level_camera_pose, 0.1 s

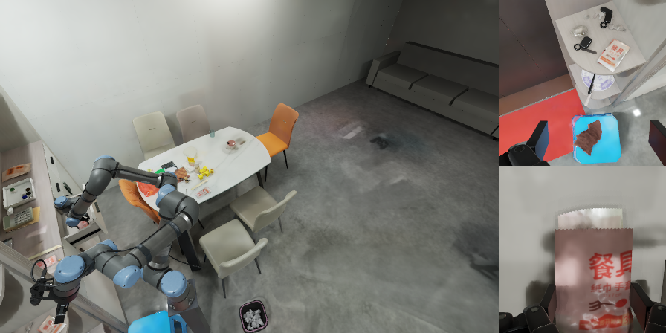R -1297 1621 991, 1 100 0, 80 -1 60, 68. L -730 1044 273, -47 87 -15, -27 2 96, 88. Camera 1470, 0 70 71, 100 0 0
R176905498501600500580499560068 L317761318453587485473502596088

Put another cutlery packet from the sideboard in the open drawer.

R175912498500600500580500560048
